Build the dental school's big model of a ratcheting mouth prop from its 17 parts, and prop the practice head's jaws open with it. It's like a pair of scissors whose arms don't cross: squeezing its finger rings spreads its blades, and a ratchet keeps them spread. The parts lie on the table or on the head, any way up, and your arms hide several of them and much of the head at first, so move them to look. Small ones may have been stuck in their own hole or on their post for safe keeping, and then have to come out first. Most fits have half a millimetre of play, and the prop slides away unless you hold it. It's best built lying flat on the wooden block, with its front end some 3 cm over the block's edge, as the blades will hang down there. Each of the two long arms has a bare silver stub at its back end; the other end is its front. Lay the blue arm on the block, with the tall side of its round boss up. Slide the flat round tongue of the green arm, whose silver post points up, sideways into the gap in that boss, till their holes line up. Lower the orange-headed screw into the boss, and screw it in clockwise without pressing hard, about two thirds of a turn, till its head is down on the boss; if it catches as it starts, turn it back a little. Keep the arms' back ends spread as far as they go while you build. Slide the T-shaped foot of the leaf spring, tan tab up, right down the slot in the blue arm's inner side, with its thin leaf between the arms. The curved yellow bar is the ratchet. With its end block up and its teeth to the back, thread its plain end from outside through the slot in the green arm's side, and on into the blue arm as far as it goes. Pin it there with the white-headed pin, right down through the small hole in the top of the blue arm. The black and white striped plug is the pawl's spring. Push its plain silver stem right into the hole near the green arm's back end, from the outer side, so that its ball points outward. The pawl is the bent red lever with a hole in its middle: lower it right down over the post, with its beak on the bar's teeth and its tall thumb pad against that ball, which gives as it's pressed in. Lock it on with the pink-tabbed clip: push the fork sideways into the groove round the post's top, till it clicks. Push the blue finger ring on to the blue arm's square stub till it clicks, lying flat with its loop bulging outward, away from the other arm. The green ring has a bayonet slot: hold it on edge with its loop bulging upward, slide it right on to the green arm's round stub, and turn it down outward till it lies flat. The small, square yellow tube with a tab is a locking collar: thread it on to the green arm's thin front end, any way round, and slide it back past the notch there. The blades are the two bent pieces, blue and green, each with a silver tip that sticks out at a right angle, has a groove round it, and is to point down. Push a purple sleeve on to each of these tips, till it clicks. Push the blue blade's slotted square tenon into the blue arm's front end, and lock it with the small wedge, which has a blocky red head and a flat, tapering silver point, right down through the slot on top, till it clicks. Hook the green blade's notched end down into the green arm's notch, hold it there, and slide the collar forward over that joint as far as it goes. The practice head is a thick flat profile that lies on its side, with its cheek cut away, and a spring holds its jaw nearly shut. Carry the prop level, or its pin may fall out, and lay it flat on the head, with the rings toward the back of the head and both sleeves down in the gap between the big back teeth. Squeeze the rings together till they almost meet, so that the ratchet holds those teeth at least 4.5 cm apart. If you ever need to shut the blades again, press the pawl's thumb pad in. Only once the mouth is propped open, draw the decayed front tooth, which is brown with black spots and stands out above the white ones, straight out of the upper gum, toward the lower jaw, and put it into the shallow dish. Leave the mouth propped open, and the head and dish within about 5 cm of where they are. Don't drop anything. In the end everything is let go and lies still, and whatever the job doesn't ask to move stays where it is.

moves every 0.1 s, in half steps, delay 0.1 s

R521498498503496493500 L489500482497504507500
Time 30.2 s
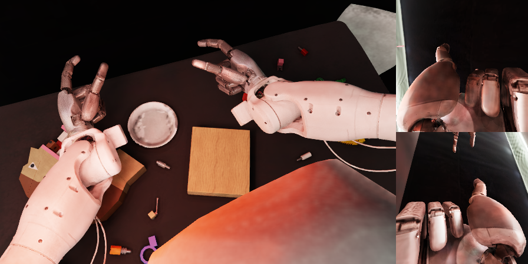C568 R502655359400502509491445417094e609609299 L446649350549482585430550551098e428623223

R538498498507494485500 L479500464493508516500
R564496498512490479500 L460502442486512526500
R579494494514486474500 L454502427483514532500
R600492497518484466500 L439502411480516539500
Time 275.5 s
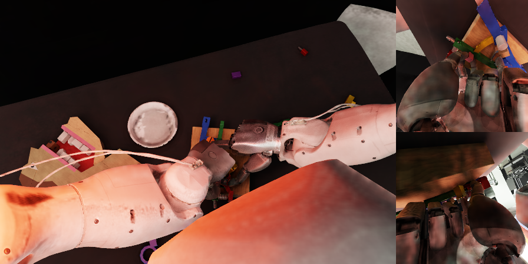C568 R517688305445577467567516427078e610600301 L514684296505600495529503596012e441581254

Re507506494
hold
hold
hold
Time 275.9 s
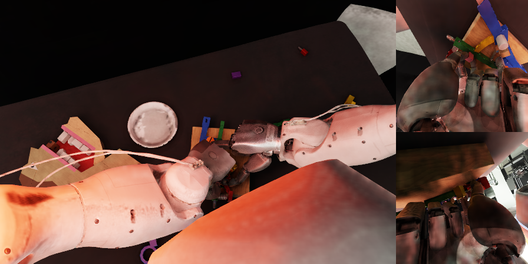C568 R517688305445577467567516427078e611601301 L514684296505600495528503596012e441581254

hold
hold
hold
R511496496 L500500500500500500514
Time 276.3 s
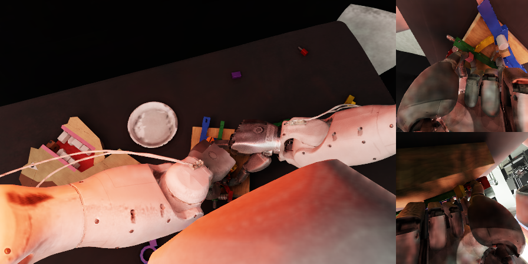C568 R517688305445577467567516427078e612600300 L514684296505600495528503596012e441581254

R520494494 L500500500500500500513
R521482497 L500482500500500500510
R520468496 L500464500
R517468497 L491460496501496498500
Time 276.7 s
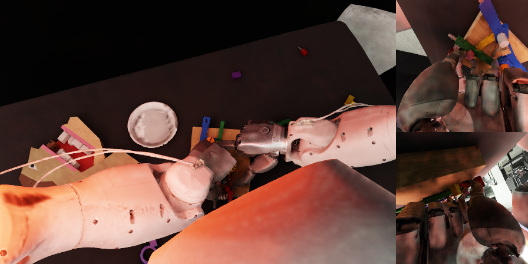C568 R521684303445577467567516427078e615598299 L514681296505600495528503596019e440580252

R516470499 L485464489502492496500
R509482500 L467480472502482490539
R502496501 L450494455503476484539
L431512438505468480520
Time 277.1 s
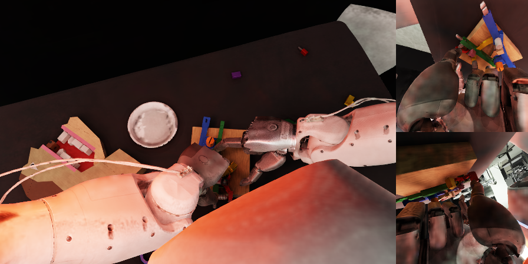C568 R523680303445577467567516427078e619595298 L508676289513599497518500598055e432578243

L420522429504460476500
L416526420503456473500
L414528419503456473500
L414532419503456473500
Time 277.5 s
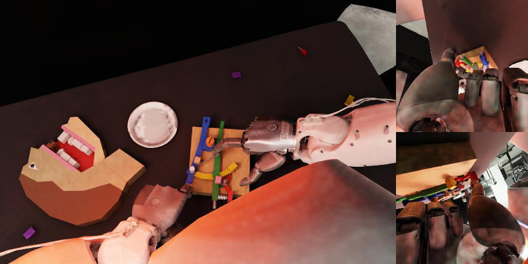C568 R523680303445577467567516427078e619595298 L488683271533594509482496598057e417584219

L416534418504456471500
L426532427504462476500
L432530436503466479500e496534364
L448522450503474484500e505528383
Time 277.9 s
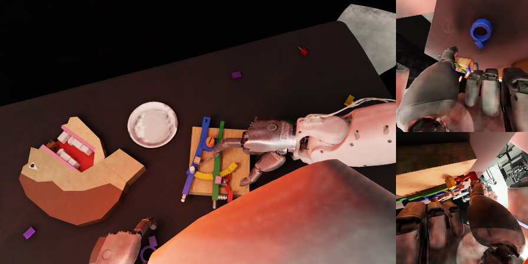C568 R523680303445577467567516427078e619595298 L473689256545587522457499590057e413590196

L458518461503478488500
L480508482501490494500
L496502494
hold
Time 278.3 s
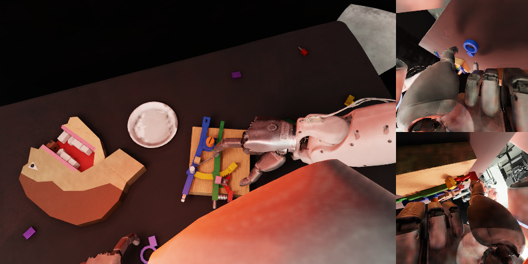C568 R523680303445577467567516427078e619595298 L469691252546585526451501587057e413592186

hold
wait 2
L502512501
L505522502
L508524501
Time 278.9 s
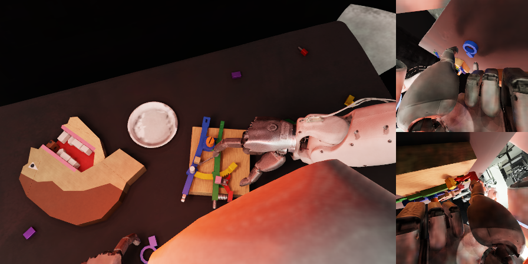C568 R523680303445577467567516427078e619595298 L470694253546585526451501587057e413594189

L506522501e501522507
L506520501e502524495
L505520498
L504514502
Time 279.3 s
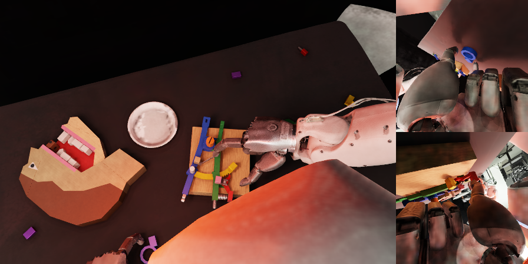C568 R523680303445577467567516427078e619595298 L471698253546585525451501587057e413598192

L504510502
L502510501e504514486
L502506501499500502460e502510481
L499502497497500501460
